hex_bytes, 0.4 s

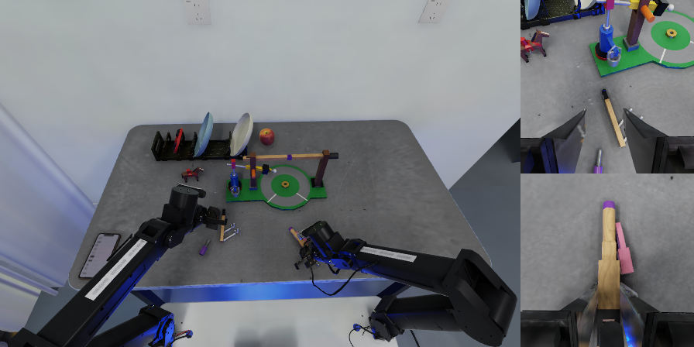R 164 818 340, -26 87 43, 85 -1 53, 20. L -153 667 400, 20 71 67, 96 -1 -27, 37. Camera 832, 1 78 63, 100 -1 0

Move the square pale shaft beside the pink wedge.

8BC73B71D80B7EE7FDFFF800800800800800800958
